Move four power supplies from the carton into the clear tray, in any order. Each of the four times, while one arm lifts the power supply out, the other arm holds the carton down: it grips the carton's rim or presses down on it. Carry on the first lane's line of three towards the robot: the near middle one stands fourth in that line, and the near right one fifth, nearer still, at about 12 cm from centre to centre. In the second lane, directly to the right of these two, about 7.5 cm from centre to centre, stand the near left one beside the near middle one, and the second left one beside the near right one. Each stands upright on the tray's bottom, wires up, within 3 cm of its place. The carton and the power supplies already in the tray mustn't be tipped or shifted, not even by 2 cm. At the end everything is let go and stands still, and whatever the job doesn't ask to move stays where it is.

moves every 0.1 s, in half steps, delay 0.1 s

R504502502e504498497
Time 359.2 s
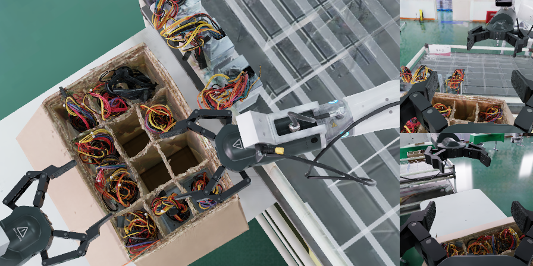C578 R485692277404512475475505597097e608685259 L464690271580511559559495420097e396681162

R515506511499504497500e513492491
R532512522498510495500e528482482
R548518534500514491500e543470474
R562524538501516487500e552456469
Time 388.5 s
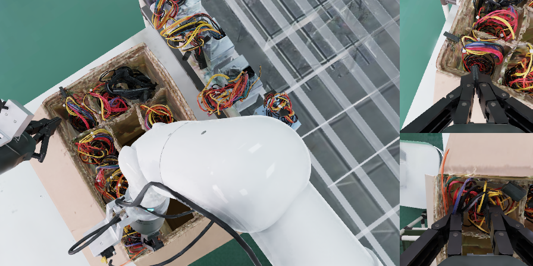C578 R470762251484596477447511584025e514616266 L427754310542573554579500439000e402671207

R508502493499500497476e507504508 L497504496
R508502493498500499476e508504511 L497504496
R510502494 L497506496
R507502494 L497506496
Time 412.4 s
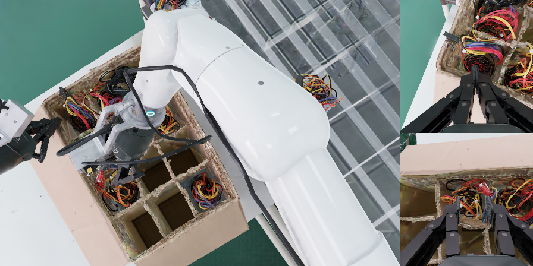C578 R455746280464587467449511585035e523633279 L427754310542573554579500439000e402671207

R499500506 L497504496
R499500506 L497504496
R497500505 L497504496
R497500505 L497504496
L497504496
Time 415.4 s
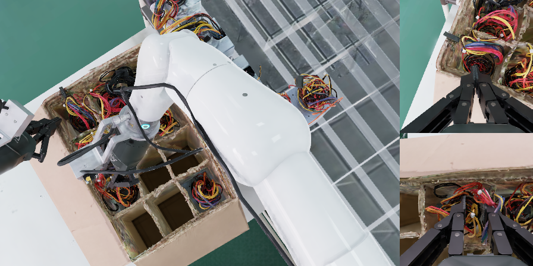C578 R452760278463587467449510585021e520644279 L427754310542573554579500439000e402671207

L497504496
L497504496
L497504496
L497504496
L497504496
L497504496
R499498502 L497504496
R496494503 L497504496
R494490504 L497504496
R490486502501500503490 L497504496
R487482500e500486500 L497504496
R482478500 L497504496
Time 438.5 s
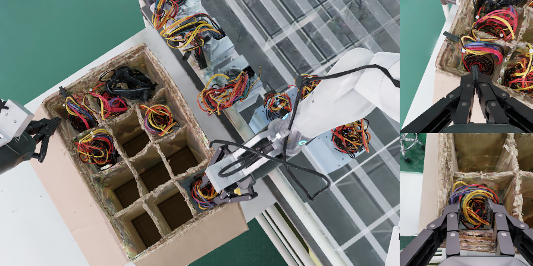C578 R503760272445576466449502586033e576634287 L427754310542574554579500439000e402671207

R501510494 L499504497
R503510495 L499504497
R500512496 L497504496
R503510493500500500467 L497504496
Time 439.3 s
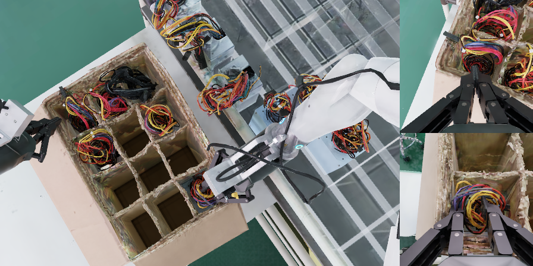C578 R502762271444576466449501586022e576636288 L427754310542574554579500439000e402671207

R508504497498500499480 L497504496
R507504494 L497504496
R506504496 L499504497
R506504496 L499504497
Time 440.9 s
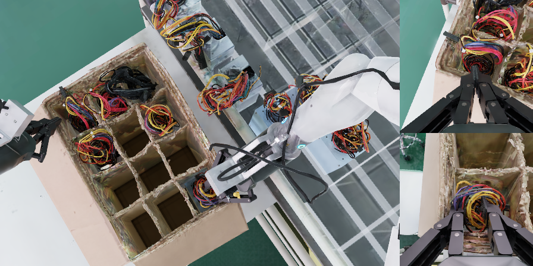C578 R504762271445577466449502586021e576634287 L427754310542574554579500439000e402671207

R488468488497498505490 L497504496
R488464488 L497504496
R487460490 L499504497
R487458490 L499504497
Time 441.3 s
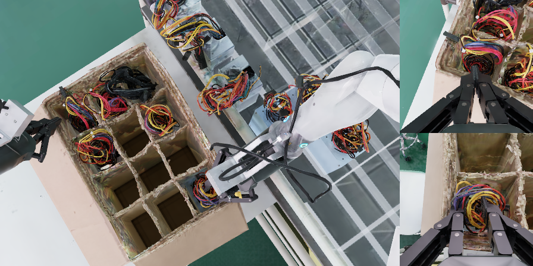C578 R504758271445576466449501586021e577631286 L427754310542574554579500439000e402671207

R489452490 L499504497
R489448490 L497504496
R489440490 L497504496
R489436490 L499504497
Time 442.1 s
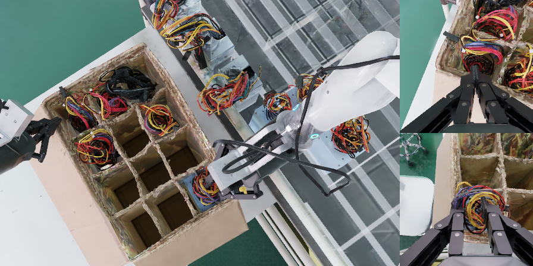C578 R504737271444575465449502586021e579616281 L427754310542574554579500439000e402671207

R491412491499498506490 L497504496
R491414491501498507490 L499504497
R491414491500498504490 L499504497
R490412493502498505490 L499504497
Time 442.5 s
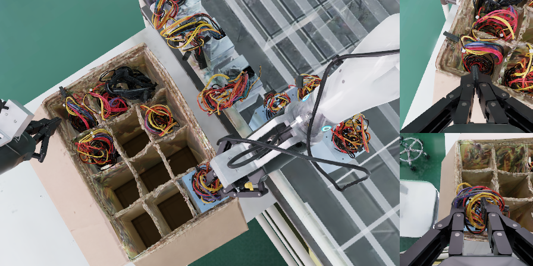C578 R504722271443574465449501586021e581607275 L427754310542574554579500439000e402671207

R490412493502498505490 L499504497
R489414495502498505490 L499504497
R488414497504498506490 L499504497
R488412497504498506490 L499504497
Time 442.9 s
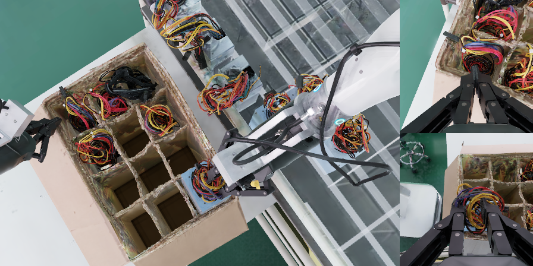C578 R504709270442574466449500586020e582600270 L427754310542574554579500439000e402671207

R488412497506500507490 L499504497
R487412499506500505490 L499504497
R485410499506498507490 L499504497
R487410500506498507490 L499504497
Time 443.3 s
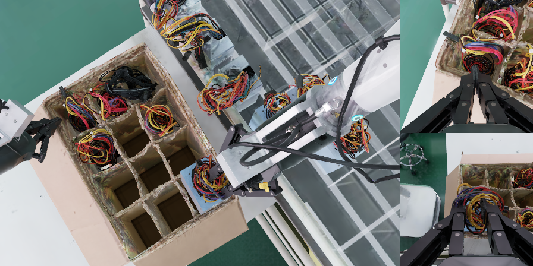C578 R505693269441574468449497586020e584592261 L427754310542574554579500439000e402671207

R507416503508500506490 L499504497
R528420506514498504490 L499504497
R549452514514498502490 L499504497
R558480518513498501490e549508475 L499504497
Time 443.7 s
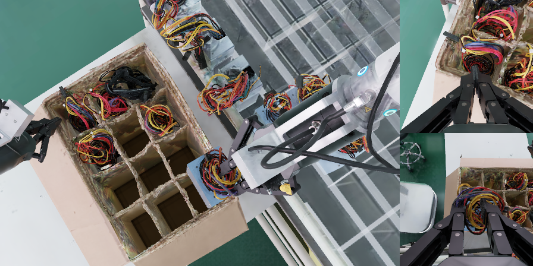C578 R511680270441576472448491585020e587589255 L427754310542574554579500439000e402671207

R559494516510500502490e551514482 L499504497
R554500517510500502490 L499504497
R551508518510498502490 L499504497
R557516520509498500490 L499504497
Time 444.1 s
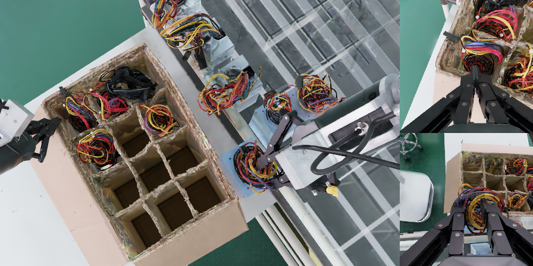C578 R525684273443579476448488584020e595591251 L427754310542574554579500439000e402671207

R529504514505500503490 L499504497
R527508513505500503490 L499504497
R537516515507498503490 L499504497
R553526518507498499490 L499504497
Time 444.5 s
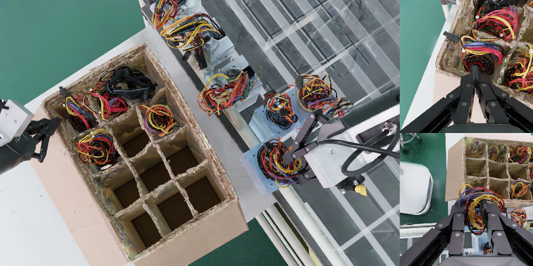C578 R533688275444580478447486584020e599593251 L427754310542574554579500439000e402671207

R527512513 L499504497
R524512514 L499504497
R534522516507498503490 L499504497
R542530518506498501490 L499504497
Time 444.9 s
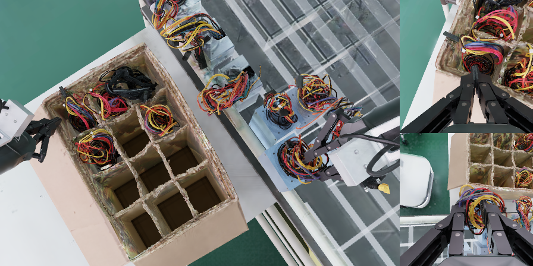C578 R543693277446581479447486583020e604597251 L427754310542574554579500439000e402671207

R534530516 L499504497
R527530517504498502490 L499504497
R523524513e503510508 L499504497
R512520512e498504508 L499504497
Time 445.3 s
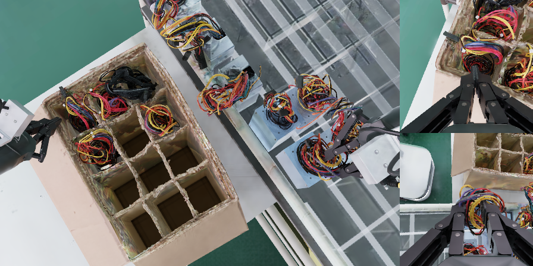C578 R553703279448583480445486582020e607602253 L427754310542574554579500439000e402671207

R502516514 L499504497
R499514513504498502490 L499504497
R497508512 L499504497
R494506508 L499504497
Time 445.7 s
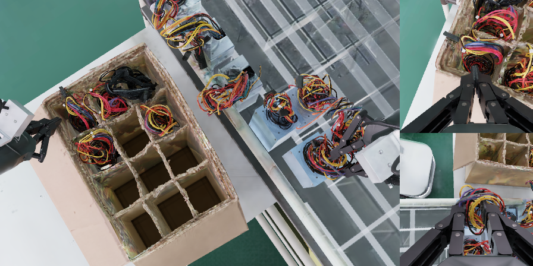C578 R555707280449583480445486582020e607603254 L427754310542574554579500439000e402671207

R489506508505500504490 L499504497
R489506508505500504490 L499504497
R490506506 L499504497
R489500508e494496504 L499504497
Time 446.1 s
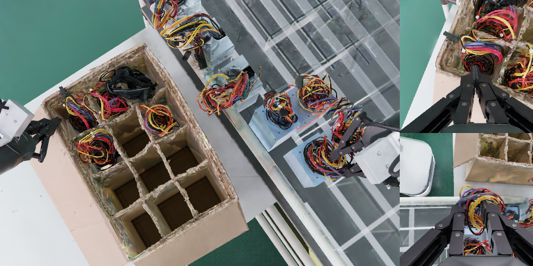C578 R556710281448583481445485582020e608604255 L427754310542574554579500439000e402671207

R489500506e491494505 L499504497
R488498507 L499504497
R487496509 L499504497
R486492507 L499504497
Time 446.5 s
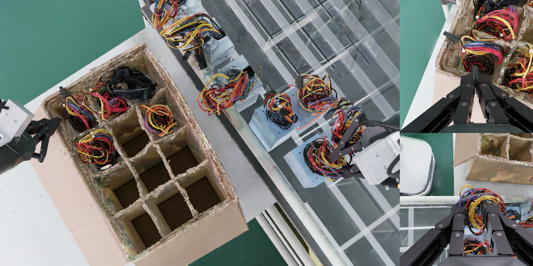C578 R556712280449584481445486582020e607604255 L427754310542574554579500439000e402671207

R486490507 L499504497
R486488507 L499504497
R488488507 L499504497
R488488507 L499504497
R488488507 L499504497
R487488509 L499504497
R487488509 L499504497
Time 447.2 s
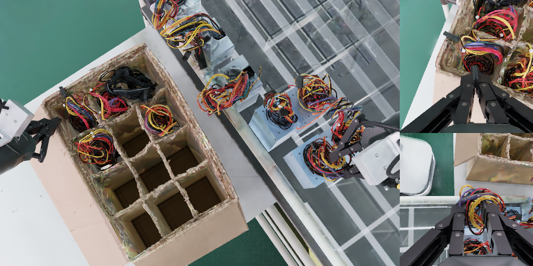C578 R556712280448583481445485582020e607604255 L427754310542574554579500439000e402671207

R490492506 L499504497
R491492505 L499504497
R491492505 L499504497
R491494505 L499504497
R491494505 L499504497
R491494505 L499504497
R491494505 L499504497
R491494505 L499504497
R492494503 L499504497
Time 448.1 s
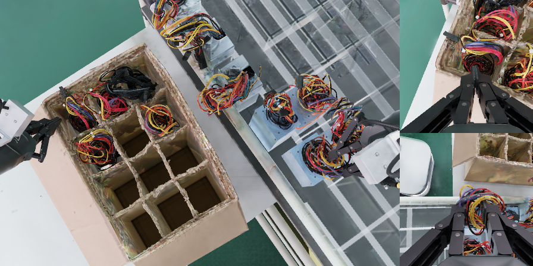C578 R555711281448583481445484582020e607604255 L427754310542574554579500439000e402671207

R495496502 L499504497
R497498501 L499504497
L499504497
L499504497
L499504497
R502500501 L499504497
R505502498500498500490 L499504497
R511508494497496501490 L499504497
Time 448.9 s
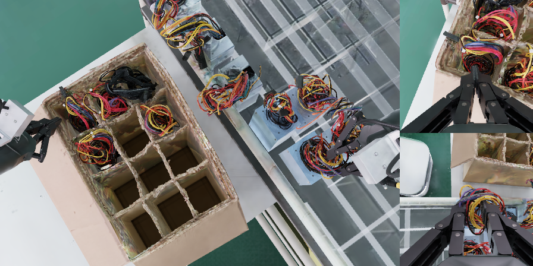C578 R555711281447583481445483582020e608605255 L427754310542574554579500439000e402671207

R517514492497494501490 L499504497
R514524493496496500490 L499504497
R510530498 L499504497
R507536499497500501490 L499504497
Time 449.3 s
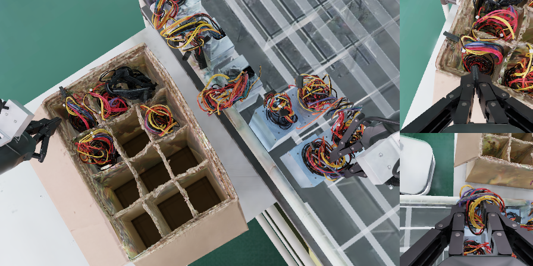C578 R556715280447582478442484580020e608608258 L427754310542574554579500439000e402671207

R506538501 L499504497
R505540503 L499504497
R505542503497500501490e495522524 L499504497
R505542503495500502490e492532532 L499504497
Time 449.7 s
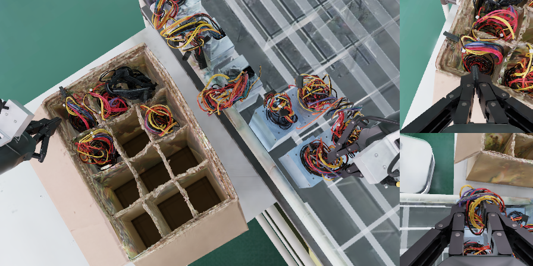C578 R557722281447581478442484580020e609613261 L427754310542574554579500439000e402671207

R508544506495502502490 L499504497
R508540506494500504490 L499504497
R506532505493502506490 L499504497
R506520501495502502490 L499504497
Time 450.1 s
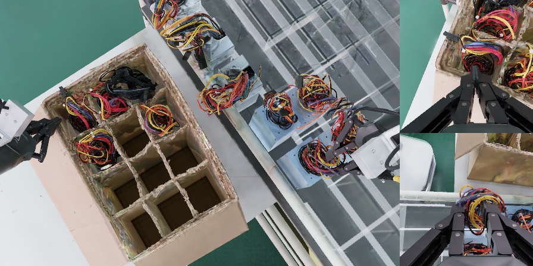C578 R559730284445580475443485581020e608619267 L427754310542574554579500439000e402671207

R504516497 L499504497
R502516496 L499504497
R501516498497500501490 L499504497
R503510499 L499504497
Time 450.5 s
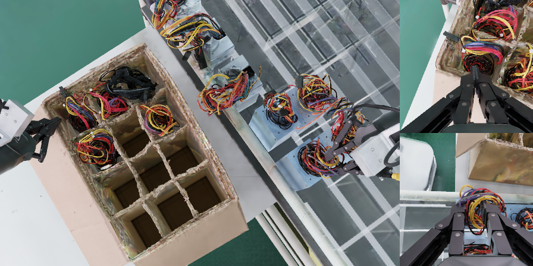C578 R559733284445579475443486581020e607623269 L427754310542574554579500439000e402671207

R502508496 L499504497
R502510496 L499504497
R503512499 L499504497
R505508503 L499504497
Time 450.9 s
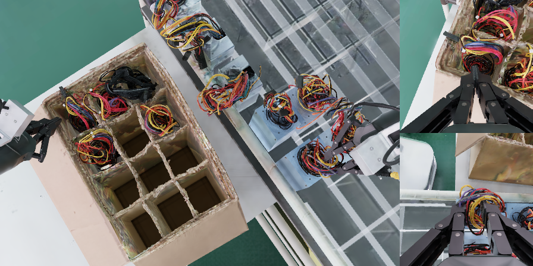C578 R559735284444579474443486581020e607626270 L427754310542574554579500439000e402671207

R505504503 L499504497
R505504498 L499504497
R504504497 L499504497
R504504495 L499504497
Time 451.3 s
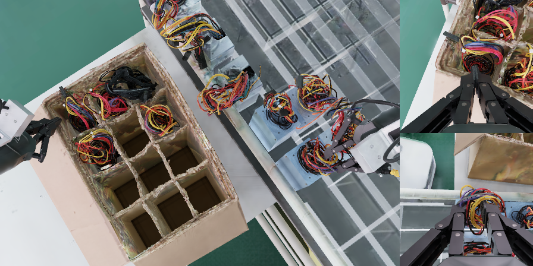C578 R559735285444579474443486581020e606627271 L427754310542574554579500439000e402671207

R506504496 L499504497
R506504496 L499504497
R506504496 L499504497
R506504496 L499504497
R504504495 L499504497
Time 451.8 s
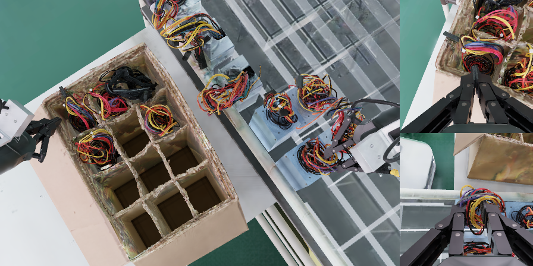C578 R559735285444579474443486581020e606627271 L427754310542574554579500439000e402671207

R504504495 L499504497
R507504494 L499504497
R507504494 L499504497
R507504494 L499504497
R507504494 L499504497
R507504494498500499520 L499504497
R507504494498500499520 L499504497
R504504495498500499517 L499504497
R505504498501500498505 L499504497
R504504500 L499504497
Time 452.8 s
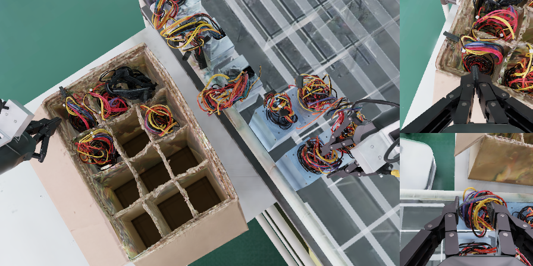C578 R559735285443578474443486581038e606627271 L427754310542574554579500439000e402671207

R508504497 L499504497
R508506497 L499504497
R508498497 L499498497
R506490496 L497492496
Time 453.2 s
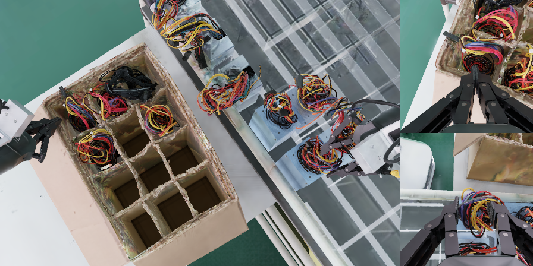C578 R559735285443578475443485581038e607626271 L427754310541574553579500439000e402670207

R506472496 L497474496
R507458494 L497458501
R508440497503500495500 L494436504
R509430500505502494500 L489424499
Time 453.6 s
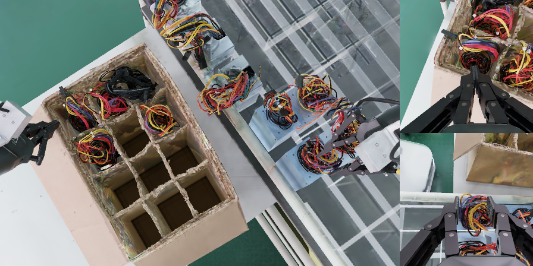C578 R559728285444579475443485581038e607622268 L427751307541575552579499439000e401668206

R506434501507500494500 L484432492
R508448497507500494500 L483444490
R508466497504500495500 L490460493
R507482499 L493466501
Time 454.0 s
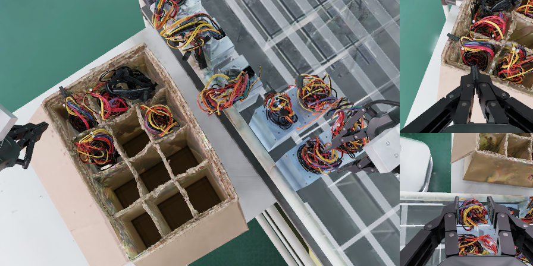C578 R559715285445581479443482580038e607612262 L424742304541575552579499439000e398664203

R508494497 L499474506
R509502500 L502478510
R509504500 L504482511
R507504499e495492497 L504484511
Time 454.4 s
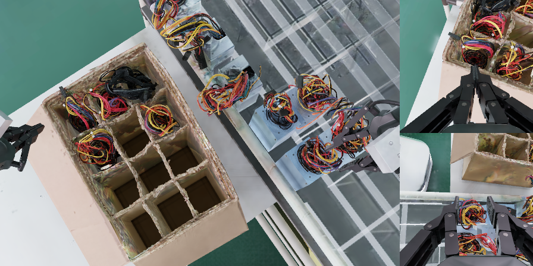C578 R559713285445581479443482580038e607610261 L423740303541575552579499438000e397663202

R507504499 L504484511
R507504499 L504484511
R507506499 L501484512
R506506501 L501484512
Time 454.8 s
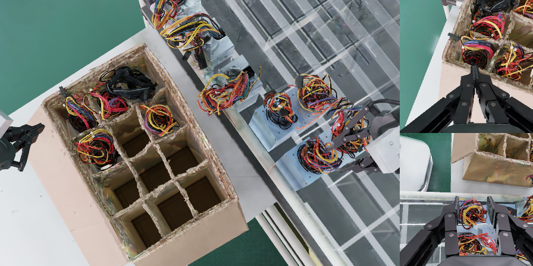C578 R559713285446581479443483580038e607610261 L423740303541575552579500438000e397663202

R504504500 L504484511
R504504500 L506482511
R504504500 L504484511
R504504500 L504484511
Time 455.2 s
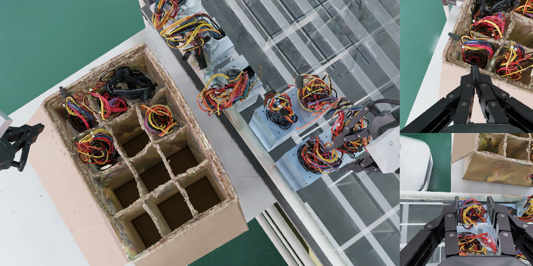C578 R559713285446581479443483580038e607610261 L423740303541575552579500438000e397663202

R504504500 L504484511
R504504500 L504484511
R504504500 L501484512
R505504498 L501484512
R504502500 L500488509
R503502499 L503488508
L503488508
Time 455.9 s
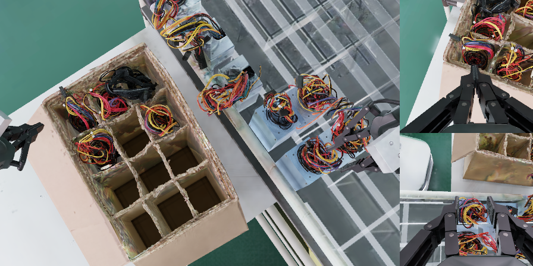C578 R560713285446582479443483581038e607610261 L423739304541575552579500439000e397663202

L502492505
L502492505
L502492505
L502492505
L502492505
L500494504
L500494504
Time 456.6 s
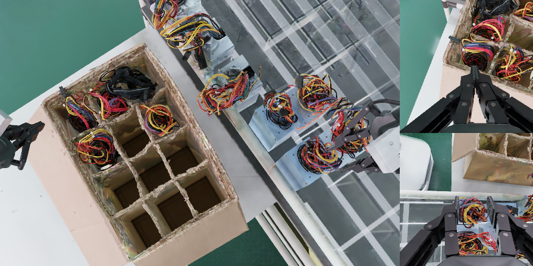C578 R560713285446582479443483581038e607610261 L423739304541574553579500438000e397663202

L500494504
L500494504
L500494504
L500494504
L500496504
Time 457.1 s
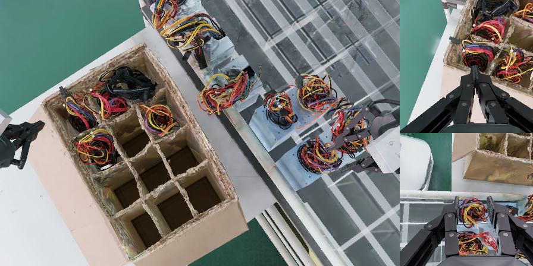C578 R560713285446582479443483581038e607610261 L423739304541574553579500438000e397663202

done
